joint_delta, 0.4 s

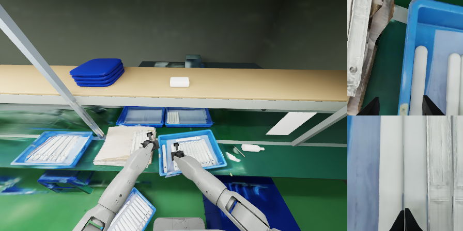R joints -17 -8 47 65 -50 -34 -35, 577 30 74, 49 8 -87, 15 -99 -1, 1. L joints 7 25 -24 -89 71 40 -42, 602 212 195, 53 -5 -85, 20 -96 19, 39. Torso joints -66. Base. Camera 156 61 981, 71 -1 -70, 0 -100 0

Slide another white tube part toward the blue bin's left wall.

R496513504478503510503501 L497521490486521483506501 B500500500
